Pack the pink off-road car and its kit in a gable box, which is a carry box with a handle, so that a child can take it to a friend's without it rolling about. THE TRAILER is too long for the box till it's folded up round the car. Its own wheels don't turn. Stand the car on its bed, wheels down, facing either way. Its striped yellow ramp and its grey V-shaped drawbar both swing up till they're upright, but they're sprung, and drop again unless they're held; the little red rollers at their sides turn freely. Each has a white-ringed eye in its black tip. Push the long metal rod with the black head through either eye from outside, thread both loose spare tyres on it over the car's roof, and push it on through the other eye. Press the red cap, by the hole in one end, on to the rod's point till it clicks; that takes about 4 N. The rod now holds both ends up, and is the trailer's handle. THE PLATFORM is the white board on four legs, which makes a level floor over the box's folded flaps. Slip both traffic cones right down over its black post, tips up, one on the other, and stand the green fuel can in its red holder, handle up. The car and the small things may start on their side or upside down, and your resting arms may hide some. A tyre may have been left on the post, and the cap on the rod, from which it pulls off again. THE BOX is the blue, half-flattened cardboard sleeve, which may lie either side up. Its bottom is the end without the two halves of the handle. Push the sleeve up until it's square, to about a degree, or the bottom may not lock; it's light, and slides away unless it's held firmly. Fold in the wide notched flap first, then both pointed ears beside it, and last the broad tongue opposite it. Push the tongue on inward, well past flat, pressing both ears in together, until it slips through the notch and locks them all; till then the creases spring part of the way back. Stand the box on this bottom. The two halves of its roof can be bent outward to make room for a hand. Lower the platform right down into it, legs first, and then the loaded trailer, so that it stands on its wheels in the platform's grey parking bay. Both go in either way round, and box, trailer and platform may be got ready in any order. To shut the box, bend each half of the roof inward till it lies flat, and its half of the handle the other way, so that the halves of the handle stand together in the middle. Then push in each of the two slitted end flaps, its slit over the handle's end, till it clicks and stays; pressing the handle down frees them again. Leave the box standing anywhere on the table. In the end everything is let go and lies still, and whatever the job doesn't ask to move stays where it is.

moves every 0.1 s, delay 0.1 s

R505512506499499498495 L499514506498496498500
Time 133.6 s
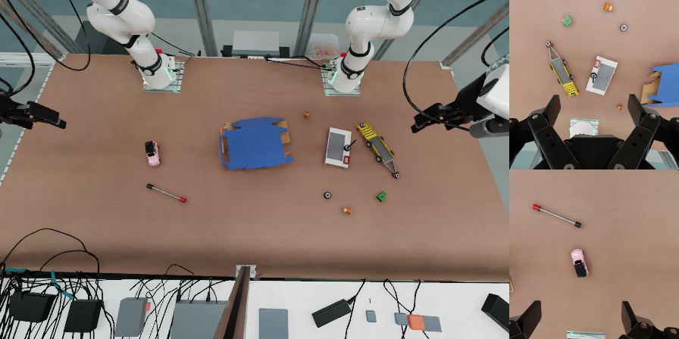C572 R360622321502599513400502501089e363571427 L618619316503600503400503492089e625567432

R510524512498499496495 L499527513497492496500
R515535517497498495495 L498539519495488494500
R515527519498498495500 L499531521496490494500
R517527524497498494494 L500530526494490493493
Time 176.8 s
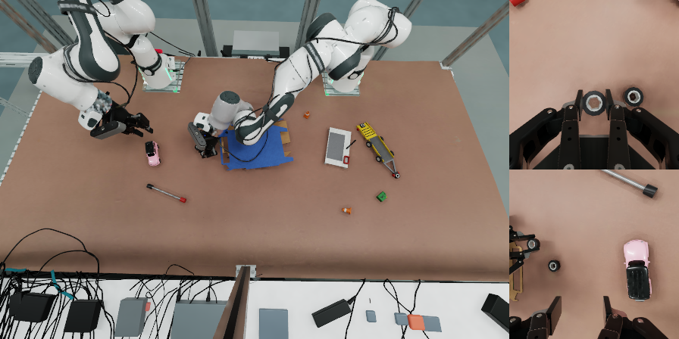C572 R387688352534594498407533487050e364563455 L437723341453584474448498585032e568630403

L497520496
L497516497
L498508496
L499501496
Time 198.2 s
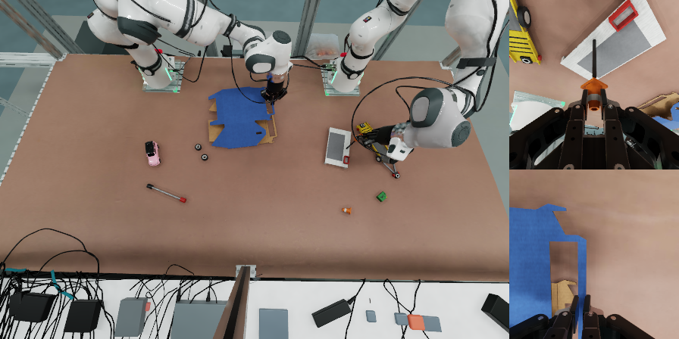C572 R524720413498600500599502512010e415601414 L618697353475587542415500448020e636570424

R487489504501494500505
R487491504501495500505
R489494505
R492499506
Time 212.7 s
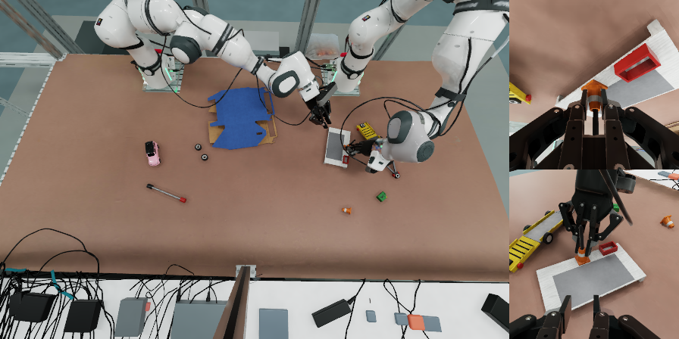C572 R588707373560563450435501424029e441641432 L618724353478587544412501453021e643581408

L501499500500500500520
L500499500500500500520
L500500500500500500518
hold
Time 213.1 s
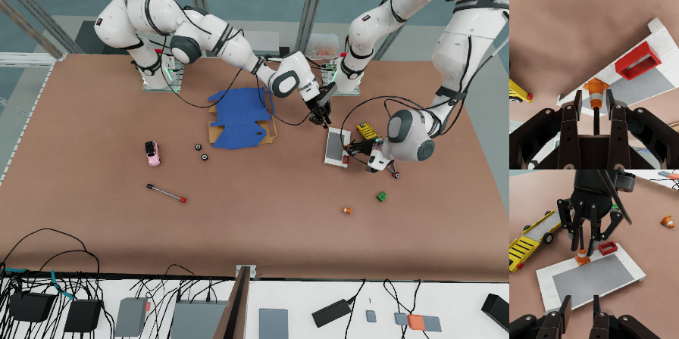C572 R588707373560563450435501424029e441641432 L618724353478587543412501453038e643580409

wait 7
L505481489
L510461479
L511454468499498496500
L510454461498496492500
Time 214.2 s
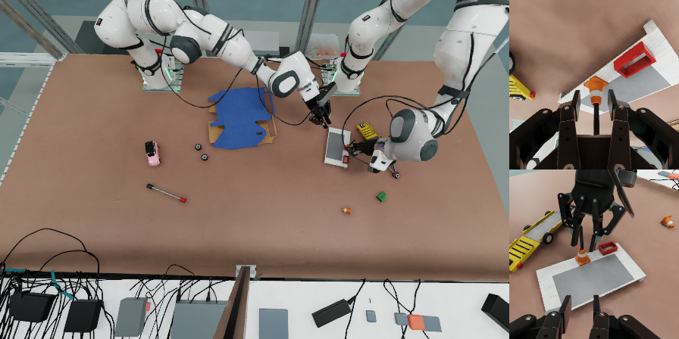C572 R588707373560563450435501424028e441641432 L619721352479588543411501454040e642579410

L506468460497493486500
L501482461496492482500
L496493462495491481500
L494499461494490480500
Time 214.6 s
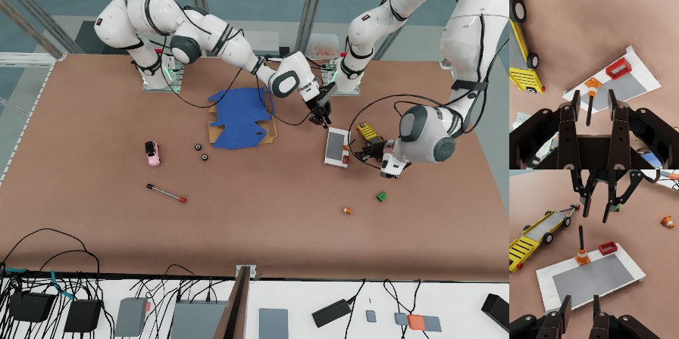C572 R588707373560563450435501424028e441641432 L623709339490593536416512446040e639577412

L495502458493489481500
L497504456492489481500
L498506455491488482500
L498508454490488482500
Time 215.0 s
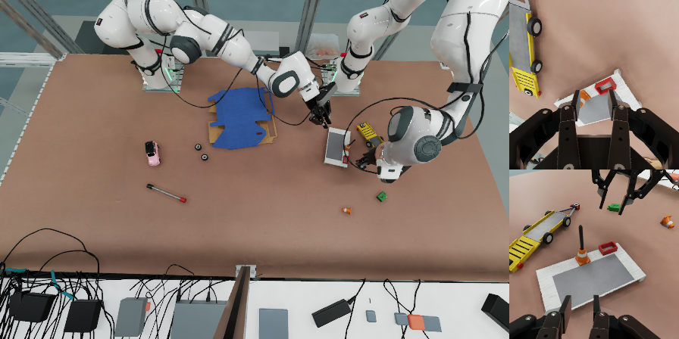C572 R588707373560563450435501424028e441641432 L621707329508596527427524436040e633578410

L498509453490488482504
L498510453489488482500
L497510453488488483505
L497510453488488483500
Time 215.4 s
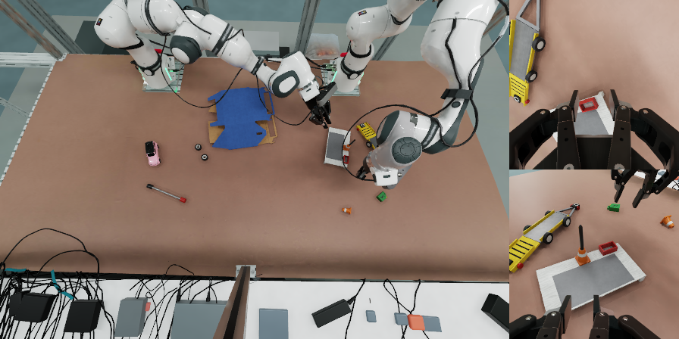C572 R588707373560563450435501424028e441641432 L621707318524596516441528424044e629580407

L498510453487489484500
L499510452486489484500
L499510452486489484500
L499510453485489484500
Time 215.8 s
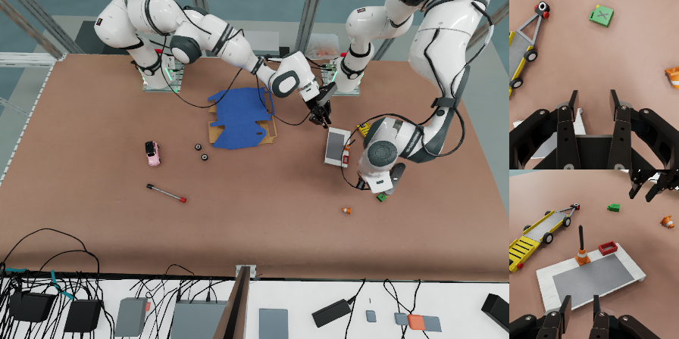C572 R588707373560563450435501424028e441641432 L620706308538592506453525415045e624583403

L500510453484489484500
L500510454484489484500
L501510457483489485500
L502511462484490485500
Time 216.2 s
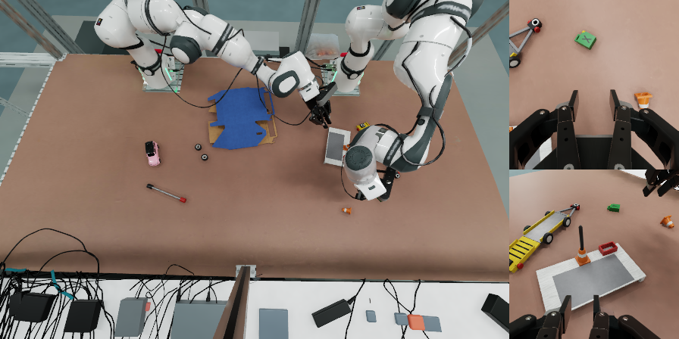C572 R588707373560563450435501424028e441641432 L619706294553585493467512406045e617589398

L503510472489492488500
L504514478493494491500
L505516482496496494500
L506517484498497495500
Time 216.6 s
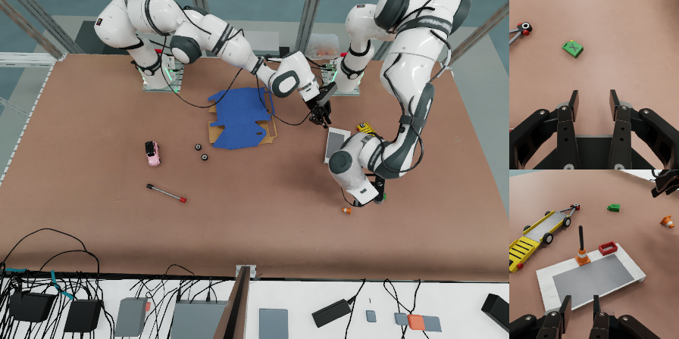C572 R588707373560563450435501424028e441641432 L618708288561578485474502404045e612594394

L506517486499497496500
L505517487499498496500
L504517488499498496500
L503517488499498495500
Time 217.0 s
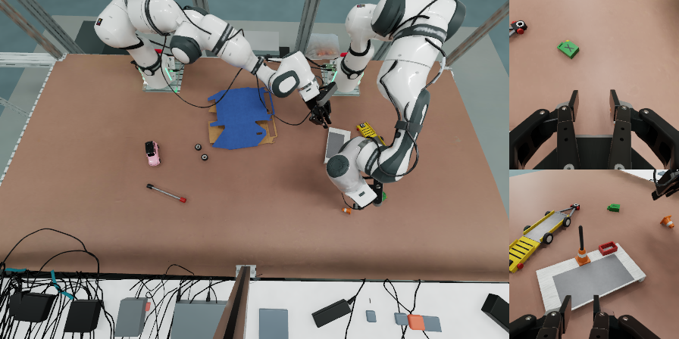C572 R588707373560563450435501424028e441641432 L619711285562577485476501403045e612597392

L503516488499498496500
L503514490499499496500
L504511491500499496500
L504509493500499497500
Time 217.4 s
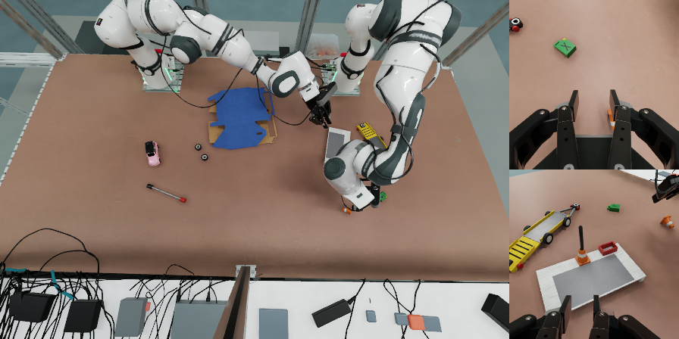C572 R588707373560563450435501424028e441641432 L618713284563576484476499403045e611599391

L504508493500499497500
L504508494501499497500
L504508494501499497500
L503508495501499497500
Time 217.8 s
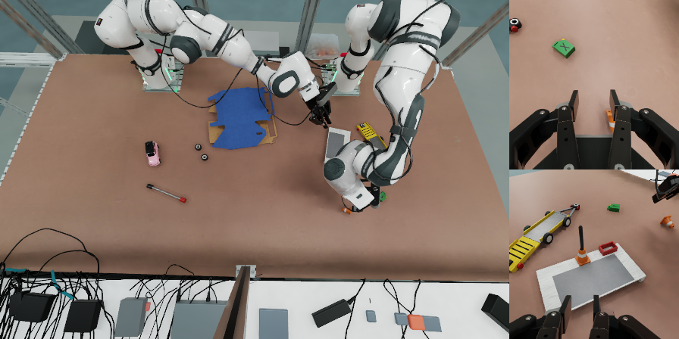C572 R588707373560563450435501424028e441641432 L619713283564575484477499403045e610600390

L502507497
L501504498
hold
L501497500
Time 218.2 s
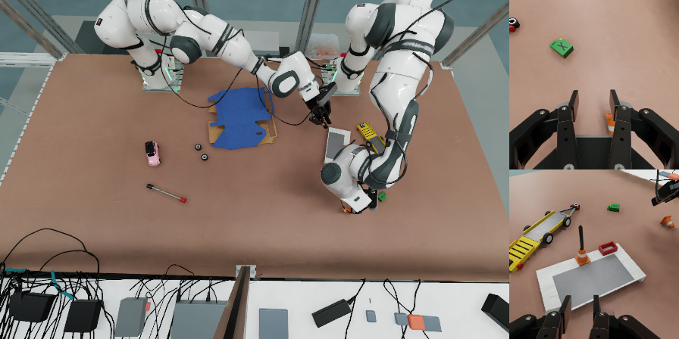C572 R588707373560563450435501424028e441641432 L619716282566574485477500403045e609603389

L501496501
L501497502
L501498503
L501498503
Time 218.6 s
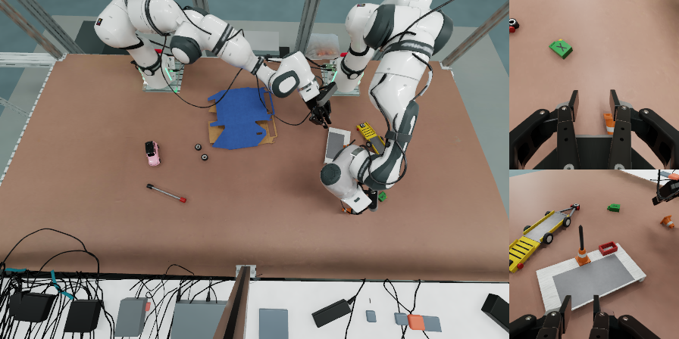C572 R588707373560563450435501424028e441641432 L619715281566574485478500403045e608604388

L501498503
L501498503
L501498503
L487501498
L473505494500501501500
L460508489501502500500
L451512485
L462525486
L478538488
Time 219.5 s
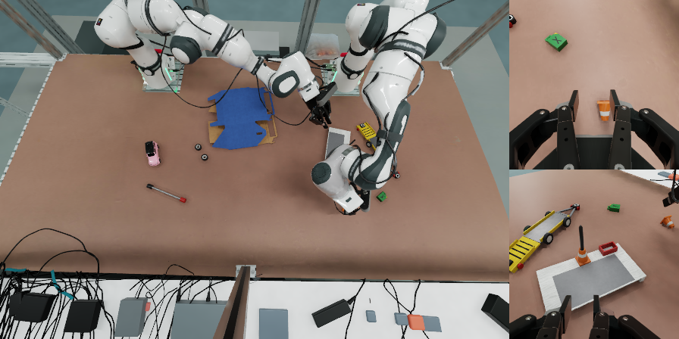C572 R588707373560563450435501424028e441641432 L610714280566573483475500403045e605606388

L493547491501499503500
L502549493501498503500
L503542492500498503500
L501535491499498503500
